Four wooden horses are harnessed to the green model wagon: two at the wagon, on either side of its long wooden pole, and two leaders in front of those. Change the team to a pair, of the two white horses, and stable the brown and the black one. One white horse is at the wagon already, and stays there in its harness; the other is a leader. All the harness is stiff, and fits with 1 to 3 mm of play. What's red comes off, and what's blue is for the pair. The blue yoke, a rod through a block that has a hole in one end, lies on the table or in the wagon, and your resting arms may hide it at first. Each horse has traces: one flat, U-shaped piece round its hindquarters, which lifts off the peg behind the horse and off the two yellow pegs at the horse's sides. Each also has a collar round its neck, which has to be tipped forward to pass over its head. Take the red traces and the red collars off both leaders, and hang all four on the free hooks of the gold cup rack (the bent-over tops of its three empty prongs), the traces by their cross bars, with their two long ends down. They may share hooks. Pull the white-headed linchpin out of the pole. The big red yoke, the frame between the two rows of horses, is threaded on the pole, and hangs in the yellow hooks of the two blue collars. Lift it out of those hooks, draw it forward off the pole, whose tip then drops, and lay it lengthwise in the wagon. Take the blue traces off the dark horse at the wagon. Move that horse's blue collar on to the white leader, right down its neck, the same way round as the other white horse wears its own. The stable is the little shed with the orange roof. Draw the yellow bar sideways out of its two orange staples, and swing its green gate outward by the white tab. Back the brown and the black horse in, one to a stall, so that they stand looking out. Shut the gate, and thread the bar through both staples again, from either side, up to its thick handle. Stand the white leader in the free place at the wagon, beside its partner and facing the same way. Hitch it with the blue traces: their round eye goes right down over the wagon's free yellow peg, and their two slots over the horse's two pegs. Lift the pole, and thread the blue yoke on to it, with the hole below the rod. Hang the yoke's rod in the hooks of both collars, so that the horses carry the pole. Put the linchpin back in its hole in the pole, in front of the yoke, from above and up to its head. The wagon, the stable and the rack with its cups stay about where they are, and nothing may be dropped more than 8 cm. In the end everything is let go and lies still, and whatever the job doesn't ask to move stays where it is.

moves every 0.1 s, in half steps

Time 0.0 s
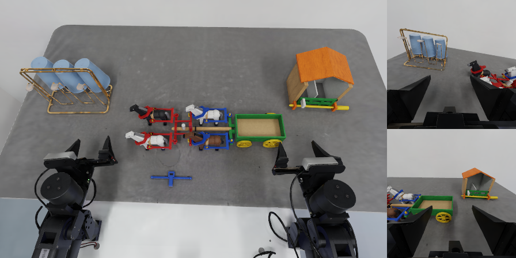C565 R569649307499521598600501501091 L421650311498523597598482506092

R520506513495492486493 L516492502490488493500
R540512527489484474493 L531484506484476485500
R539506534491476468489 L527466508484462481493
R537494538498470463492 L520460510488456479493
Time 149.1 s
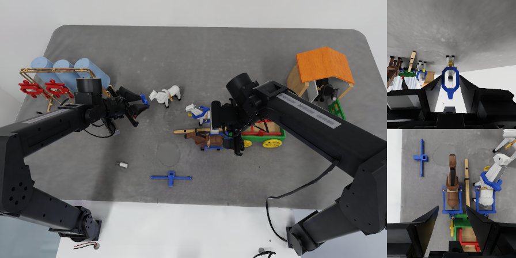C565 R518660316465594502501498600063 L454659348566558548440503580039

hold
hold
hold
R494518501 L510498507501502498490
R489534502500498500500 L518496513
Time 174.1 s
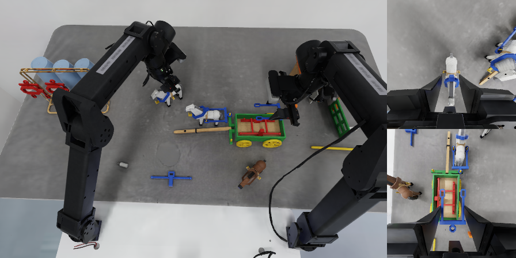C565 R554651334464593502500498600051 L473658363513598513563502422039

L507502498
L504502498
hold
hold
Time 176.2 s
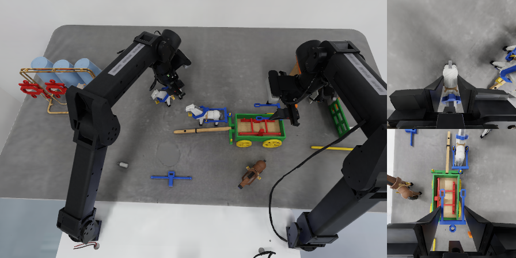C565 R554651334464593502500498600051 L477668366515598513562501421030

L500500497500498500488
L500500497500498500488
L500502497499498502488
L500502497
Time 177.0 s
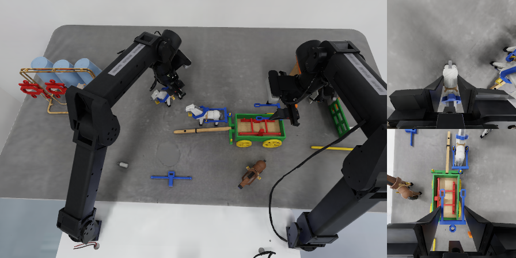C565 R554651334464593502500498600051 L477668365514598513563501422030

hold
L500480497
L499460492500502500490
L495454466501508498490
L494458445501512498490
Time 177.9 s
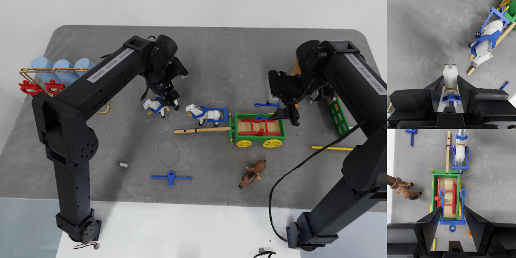C565 R554651334464593502500498600051 L475657346514599508554499416030

L500476463507512498490
L506478462505512496490
L508478449504516498490
L512472431504520498490
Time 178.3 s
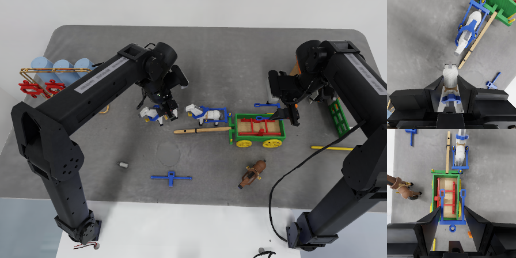C565 R554651334464593502500498600051 L475654336515599508547500412030

L525478431504522498490
L532486434504524498490
L535488436504524498490
L545494446504524495490
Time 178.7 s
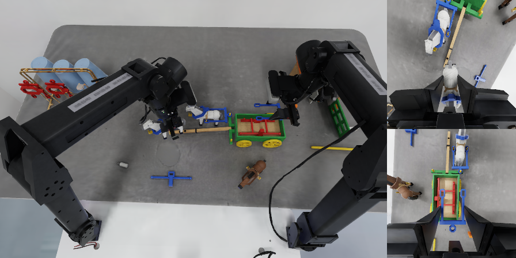C565 R554651334464593502500498600051 L481652322516599506533500406030

L557502458504526495490
L562508461502526497490
L565516477502524497490
L570520493502522497490
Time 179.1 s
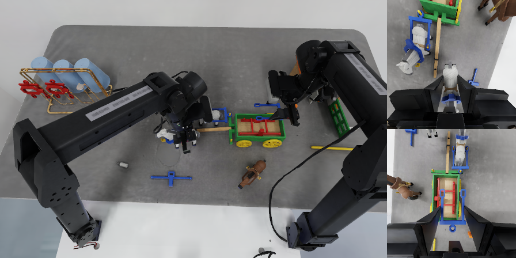C565 R554651334464593502500498600051 L493656315517599502517499402030

L569520502505518496490
L546510502505512496490
L536508505505510496490
L534508511502508497490
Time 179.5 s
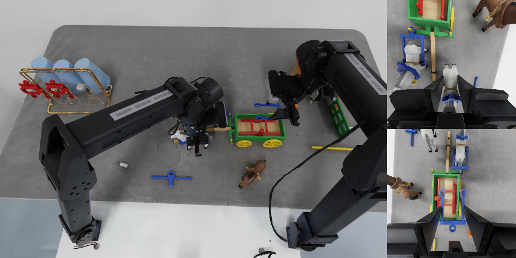C565 R554651334464593502500498600051 L502660315517598502509500400030

L536508509502508497490
L530504507502508497490
L525502506502508497490
L521502506502506497490
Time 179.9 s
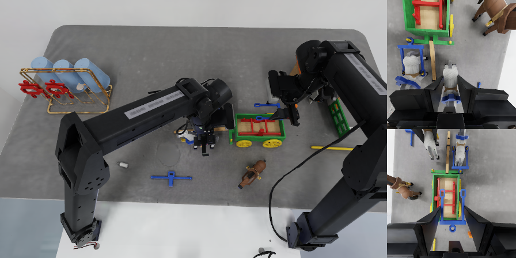C565 R554651334464593502500498600051 L506662316517598501505500400030

L518500503
L518498503502504497490
L519500504502506497490
L516500505502506497490
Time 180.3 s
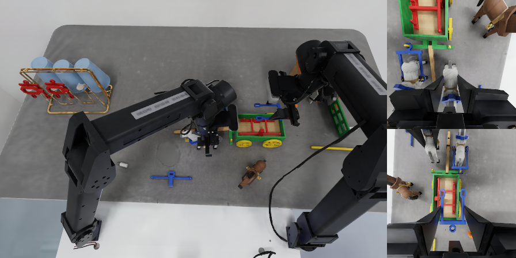C565 R554651334464593502500498600051 L509664316517598501503500400030

L512498504
L506494505
L506492505
L505492504
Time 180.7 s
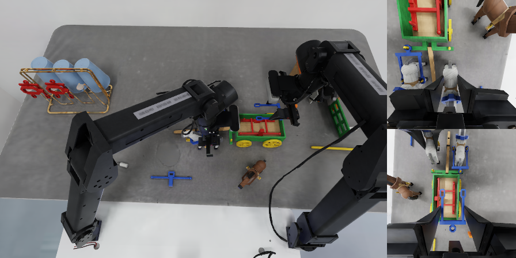C565 R554651334464593502500498600051 L510664316518598501502500400030

L505494504
L503494502
L503494502
L503496502
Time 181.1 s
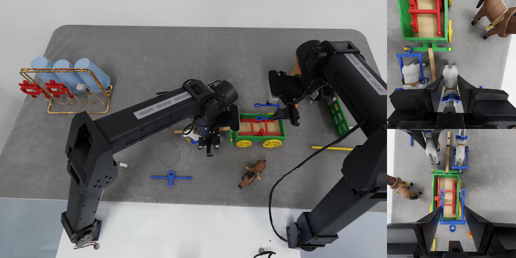C565 R554651334464593502500498600051 L510664316518598501502501400030

L500496503
L500496503
hold
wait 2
L502506501
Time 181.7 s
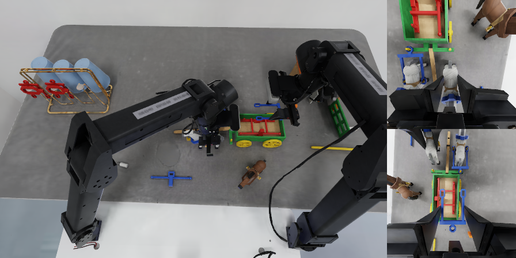C565 R554651334464593502500498600051 L510663316519598501501501400030

L502512501
L502516501
L503520500497502500490
L501518498
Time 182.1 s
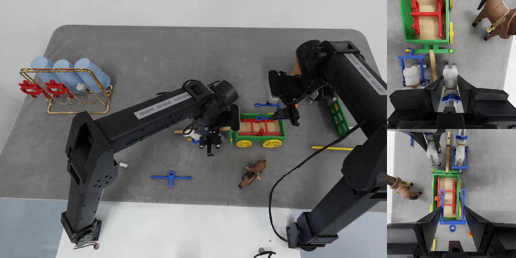C565 R554651334464593502500498600051 L511665317520598501501501400030

L498518499
L498518499
L498516499
L497514498
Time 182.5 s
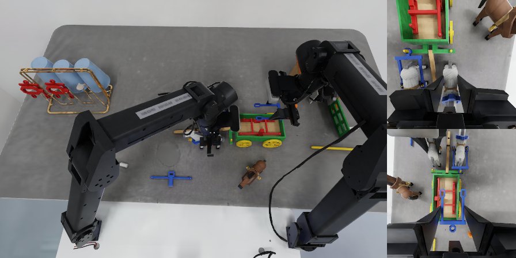C565 R554651334464593502500498600051 L511666317520598501501501400030

L497510498
L497510498
L497510498
L498510499
